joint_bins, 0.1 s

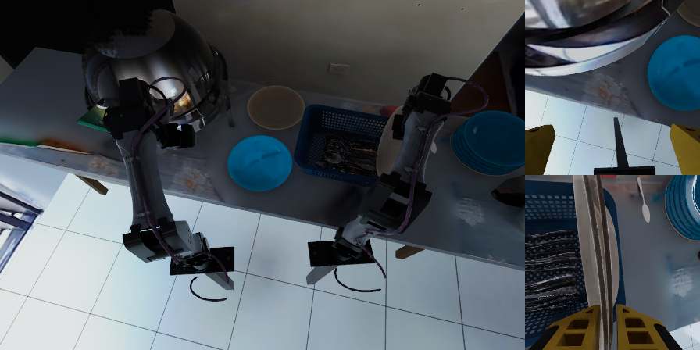R joints -31 87 90 -66 9 -12, 287 -435 255, 30 -37 -88, -40 -88 24, 9. L joints 12 78 98 -84 7 11, 277 270 310, 45 -3 -89, -1 -100 2, 93. Camera -186 26 934, 47 -1 -88, -5 -100 -2

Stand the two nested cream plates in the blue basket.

128 127 128 128 128 128 0 128 128 128 128 128 128 255
